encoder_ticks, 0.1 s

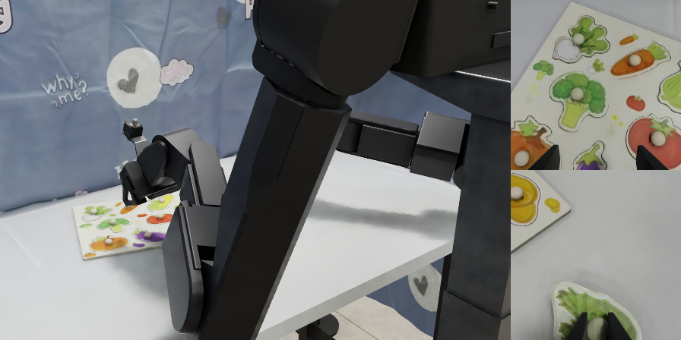R joints -23 21 35 -91 -28 -1 52, 500 -106 49, 63 35 -70, 52 -85 4, 12. L joints 15 -11 -21 99 5 30 -68, 486 197 78, 69 11 -71, 15 -99 -1, 47. Camera -411 609 510, 74 -56 -37, -60 -80 0
1789,2292,2450,1018,1735,2033,2635,12,2216,1918,1807,3179,2101,2395,1278,47

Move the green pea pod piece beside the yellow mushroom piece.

1863,2235,2462,917,1826,1908,2687,0,2216,1918,1807,3179,2101,2395,1278,48
